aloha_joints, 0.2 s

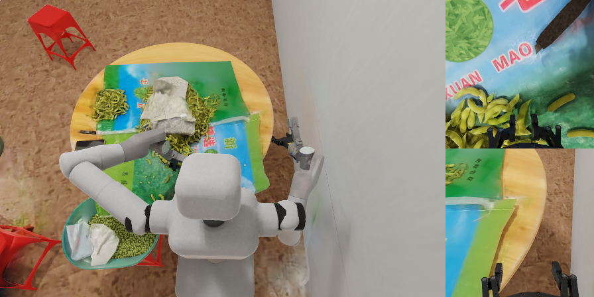R joints -3 14 21 -115 -14 55 51, 460 -332 127, 77 20 -61, 25 -97 0, 70. L joints 82 123 -54 -111 -19 23 -44, 356 188 30, 8 -21 -97, -92 37 -16, 23. Camera -159 -13 1212, 45 -2 -89, -1 -100 2
[1.440, 2.149, -0.936, -1.930, -0.324, 0.398, -0.771, 0.33, -0.061, 0.243, 0.370, -1.999, -0.246, 0.963, 0.883, 1.00]

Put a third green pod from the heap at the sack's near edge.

[1.420, 2.174, -0.887, -1.917, -0.340, 0.383, -0.739, 0.34, -0.061, 0.243, 0.370, -1.999, -0.246, 0.963, 0.883, 1.00]
